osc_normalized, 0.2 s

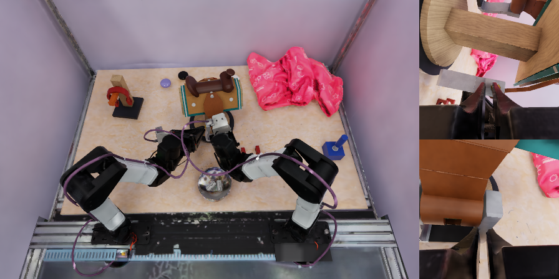R 357 -62 85, 96 8 -28, 16 -95 28, 8. L 346 32 121, 90 -35 -26, 28 3 96, 6. Camera -161 -26 951, 49 2 -87, 0 -100 -3

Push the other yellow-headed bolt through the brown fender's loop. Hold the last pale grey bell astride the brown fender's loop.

[-0.005, 0.017, -0.002, 0.009, 0.008, 0.024, 1.00, -0.015, -0.025, -0.005, -0.006, 0.005, -0.028, 0.87]
